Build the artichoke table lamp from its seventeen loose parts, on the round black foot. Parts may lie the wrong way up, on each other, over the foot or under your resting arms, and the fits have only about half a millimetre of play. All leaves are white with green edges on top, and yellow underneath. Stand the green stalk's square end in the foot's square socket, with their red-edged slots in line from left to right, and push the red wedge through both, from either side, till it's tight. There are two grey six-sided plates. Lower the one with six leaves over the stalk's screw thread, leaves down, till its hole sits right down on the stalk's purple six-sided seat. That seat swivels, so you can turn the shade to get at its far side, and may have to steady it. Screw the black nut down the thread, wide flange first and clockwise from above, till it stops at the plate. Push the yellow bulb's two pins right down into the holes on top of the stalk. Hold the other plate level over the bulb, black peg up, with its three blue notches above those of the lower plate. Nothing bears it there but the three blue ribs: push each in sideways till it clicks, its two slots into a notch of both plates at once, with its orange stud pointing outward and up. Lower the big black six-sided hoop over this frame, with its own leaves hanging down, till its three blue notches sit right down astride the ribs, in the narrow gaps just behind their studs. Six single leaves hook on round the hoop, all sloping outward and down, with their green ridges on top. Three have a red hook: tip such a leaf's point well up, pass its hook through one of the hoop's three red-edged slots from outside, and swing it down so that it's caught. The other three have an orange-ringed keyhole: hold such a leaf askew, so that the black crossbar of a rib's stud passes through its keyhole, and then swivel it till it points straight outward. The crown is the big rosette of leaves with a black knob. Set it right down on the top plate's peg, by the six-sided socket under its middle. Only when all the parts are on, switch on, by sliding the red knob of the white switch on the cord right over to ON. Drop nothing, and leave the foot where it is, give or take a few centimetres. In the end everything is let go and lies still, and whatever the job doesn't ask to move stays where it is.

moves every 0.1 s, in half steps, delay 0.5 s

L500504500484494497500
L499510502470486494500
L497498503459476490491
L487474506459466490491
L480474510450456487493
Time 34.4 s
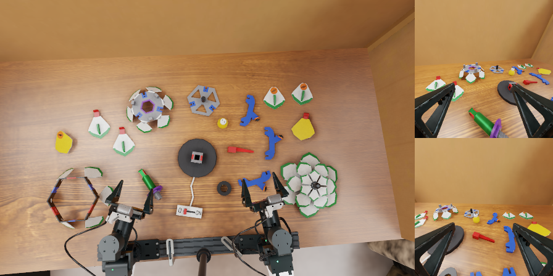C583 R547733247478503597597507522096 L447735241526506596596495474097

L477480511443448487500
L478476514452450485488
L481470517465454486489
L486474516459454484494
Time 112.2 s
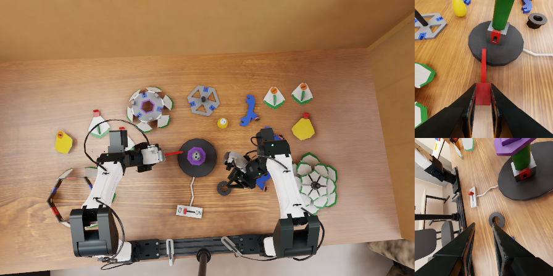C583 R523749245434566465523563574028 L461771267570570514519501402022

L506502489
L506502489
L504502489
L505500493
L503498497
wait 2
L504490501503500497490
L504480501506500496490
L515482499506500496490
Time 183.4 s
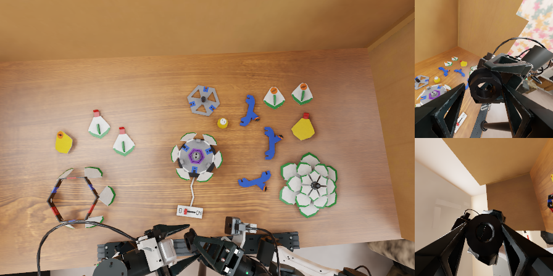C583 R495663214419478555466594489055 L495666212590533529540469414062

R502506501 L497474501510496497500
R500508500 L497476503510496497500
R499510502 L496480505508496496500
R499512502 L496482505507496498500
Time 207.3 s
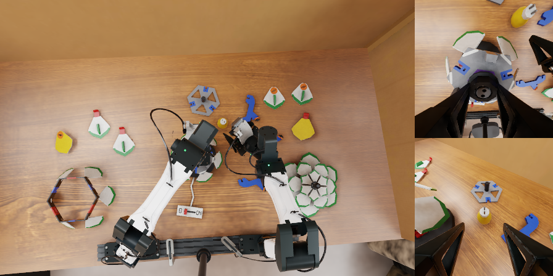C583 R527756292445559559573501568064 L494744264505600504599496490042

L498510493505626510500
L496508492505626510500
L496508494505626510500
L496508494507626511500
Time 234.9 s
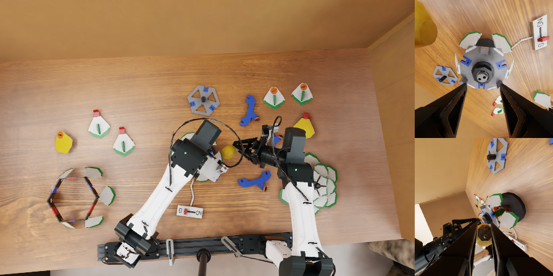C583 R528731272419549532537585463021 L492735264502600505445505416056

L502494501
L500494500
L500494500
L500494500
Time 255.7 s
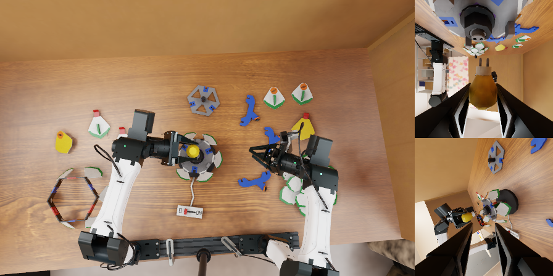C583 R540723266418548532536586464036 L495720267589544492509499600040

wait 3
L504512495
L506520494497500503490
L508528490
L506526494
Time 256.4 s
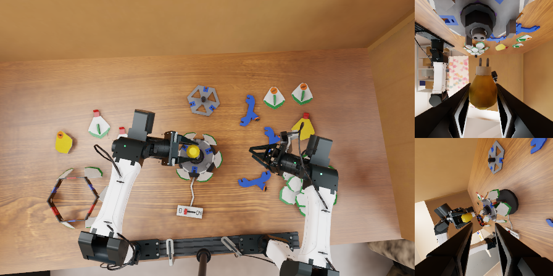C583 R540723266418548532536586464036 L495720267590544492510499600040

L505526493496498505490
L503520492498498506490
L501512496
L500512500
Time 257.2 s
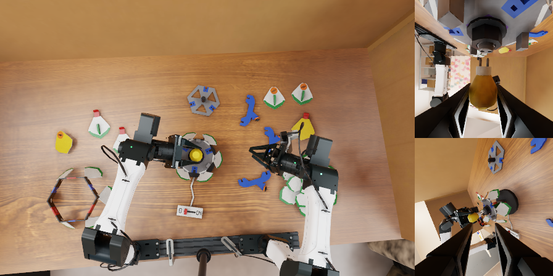C583 R540723266418548532536586464036 L498727264589544488512503599040

L496516501500498506490
L496516501500498506490
L496516501500498506490
L496516501500498506490
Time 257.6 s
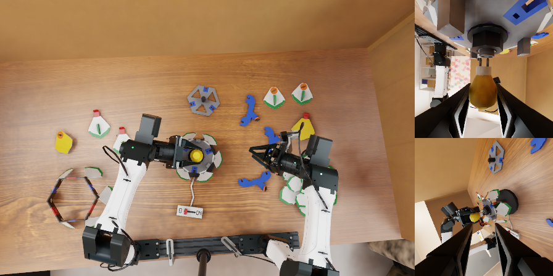C583 R540723266418548532536586464036 L498728264589544488512502599040

L496516501499498508490
L496516501499498508490
L495516502500498506490
L496516501500498506490
L496516501500498506490
L496516501499498508490
L495516502499496508490
L495516502499496508490
L496516501499496508490
L494516500501498509490
L494516500499498508490
L493516502501498509490
L495516502501496509490
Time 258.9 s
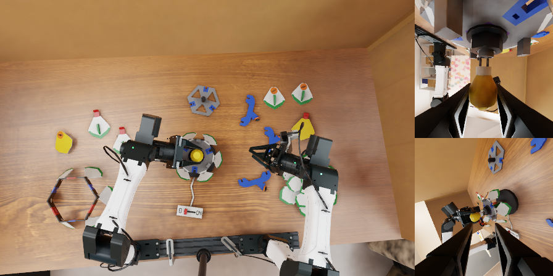C583 R540723266418548532536586464036 L498728264590542488512502599040

L495516502501496509490
L493516502499498508490
L493516502499498510490
L495516502501498509490
L494516504501496509490
L494516504501496509490
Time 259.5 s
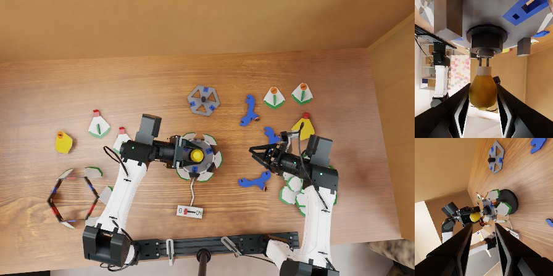C583 R540723266418548532536586464036 L498728264590542489512502599040

L495516502499496510490
L493516502499496510490
L493516502499496510490
L496500499502498505490
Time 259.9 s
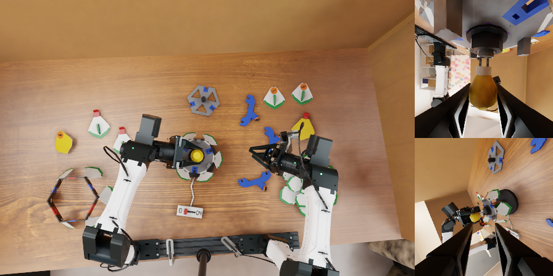C583 R540723266418548532536586464036 L498728264590542489512501599040

L500484494504500499490
L499488496503498503490
L499490497504494506490
L495490502504494506490
L491492507502494505490
L487492512503494503490
L489492513503496503490
L489492513
L488492517506496502490
L487494519506496502490
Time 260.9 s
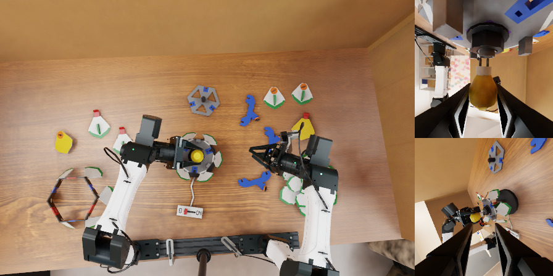C583 R540723266418548532536586464036 L498728264590542489511501599040

L486494521506496502490
L486494521506496502490
L486494521505496504490
L488494521505496504490
L490494522506496502490
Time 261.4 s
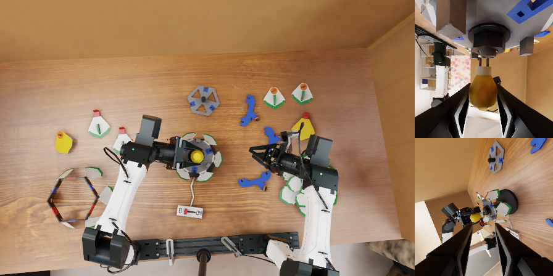C583 R540723266418548532536586464036 L498728263590542489512502599040

L490494522506496502490
L490494522506496502490
L490494522506496502490
L490494522506494502490
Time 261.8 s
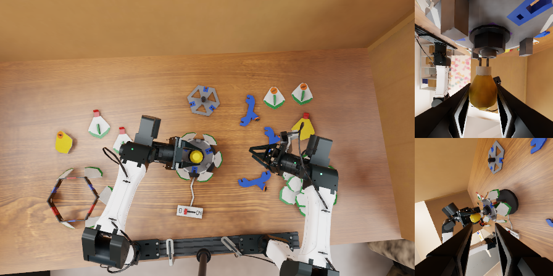C583 R540723266418548532536586464036 L498728263590542488512502599040

L490494522506494502490
L491494520503496503490
L491494520503496503490
L490494522506496502490
L490494522506496502490
L490494522506494502490
L490494522506494502490
L491494520506496502490
L492496518503496503490
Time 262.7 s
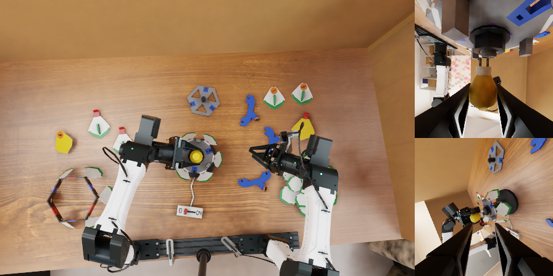C583 R540723266418548532536586464036 L498728263590542488512502599040

L492494518503496503490
L491494520506496502490
L493494521506496502490
L491494520506496502490
L491494520504496501490
L491494520504496501490
L491494520506496502490
L491494520506496502490
L494486511504496501490
L499478502502498501490
L496462505504496499490
L494448511508494501490
L495456513508494501490
L497464516511496500490
L495476513510496501490
L495482513508496501490
L495484513508496501490
L495490513508496501490
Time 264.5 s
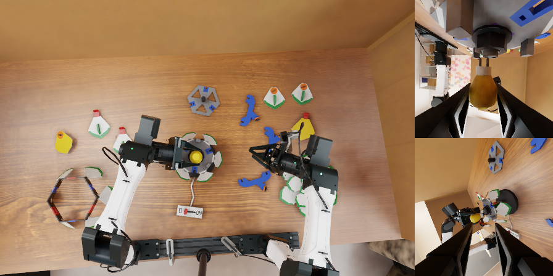C583 R540723266418548532536586464036 L497728263590542488511504599040

L496496511506496502490
L497500509
L495500507
L495498507
L495498507
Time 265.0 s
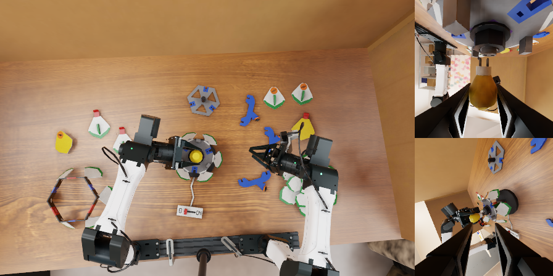C583 R540723266418548532536586464036 L498727264590542489511502599040

L495498507
L495498507
L495498507
L495498507
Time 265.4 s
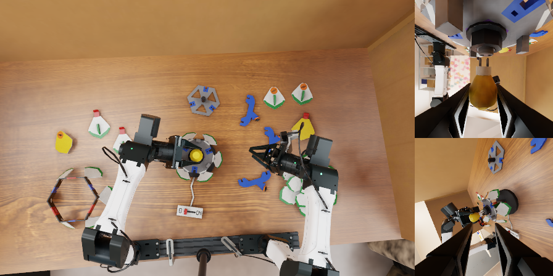C583 R540723266418548532536586464036 L498727264590542490511501599040

L496496505
L497496503
L497494503
L497494503
L497494501
L497494501
L497494501
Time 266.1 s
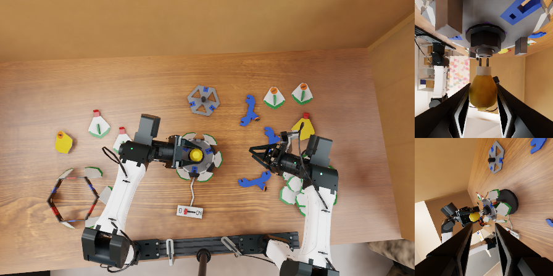C583 R540723266418548532536586464036 L497728265590543490510502599040

L497494501
L497494501
L497494501
L497494501
L497494501
L497494501
L497494501
L497494501
L497494501
L498494499
L500494500
L500494500
L500496500
L500496500
L500496500
L500496500
L500496500
L500496500
L500496500
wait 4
L500502500
L500506500
L502510501
L500514500
L501518496
L501522496
L501518496
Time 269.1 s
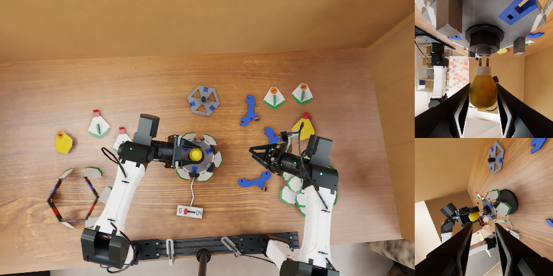C583 R540723266418548532536586464036 L497727265590544491509501600040

L499516496
L499514496
L499514496
L500514494
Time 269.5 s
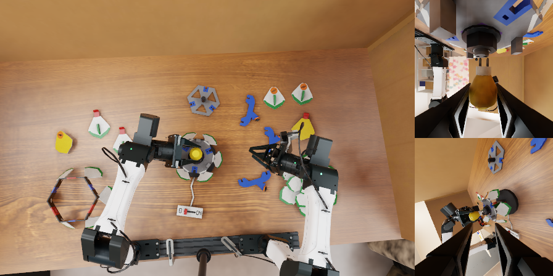C583 R540723266418548532536586464036 L497728265590543492509499600040

L499514496
L499514496
L499514496
L499514496
L500514494
L499514496
L501514496
L501514496
L501514496
L499514496
L499514496
L501514496
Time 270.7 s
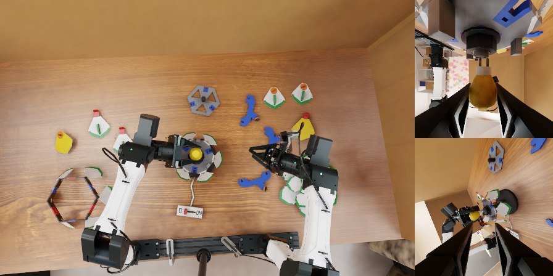C583 R540723266418548532536586464036 L497728265590543492510498600040

L501514496
L499514496
L501514496
L501514496
L499514496
L501514496
L501514496
L501514496
L500514494493500502490
L501516492491500501490
L498516493490500503490
L498518493490500503490
L498518495492500504490
L498520493492500504490
L498520493492500506490
L498522493490500505490
L498522493492500506490
L499520497494500506490
L499520497494500504490
L499520497494500506490
L499522497492500506490
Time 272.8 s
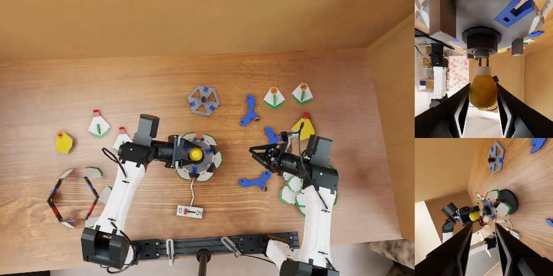C583 R540723266418548532536586464036 L497729265590543491510501600040

L499522497492500506490
L499524497494498506490
L497526497491498507490
L497526497491498507490
L497524497491498507490
L499522497492498506490
L499522497492498506490
L499522496492498506490
L498522495490498505490
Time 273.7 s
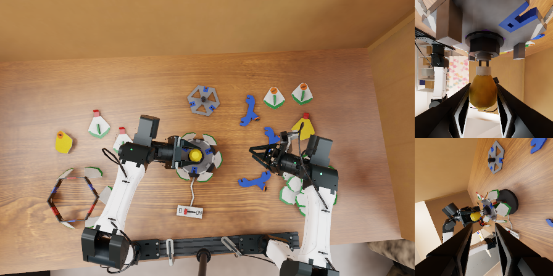C583 R540723266418548532536586464036 L497729264590543491509501600040

L498522495489498507490
L498522495489500507490
L499520497492500506490
L499520497492498506490
L499520497492498506490
L499520497492498506490
L499520497490498505490
L499520497490498505490
L499520497492498506490
